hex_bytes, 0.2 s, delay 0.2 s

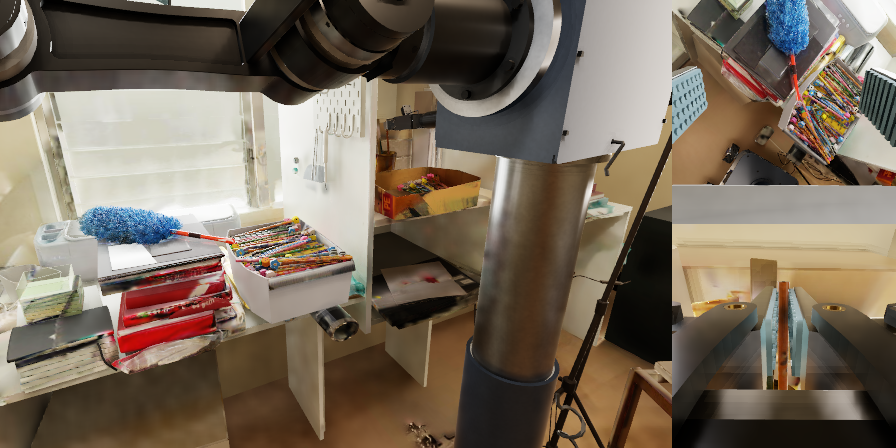R 174 106 1309, -38 13 92, 92 -2 38, 6. L -254 -100 553, -30 84 46, 37 -34 86, 84. Camera 517, 0 33 95, 100 0 0

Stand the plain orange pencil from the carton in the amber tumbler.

8047FF8017FE807816B74800800800800800800012
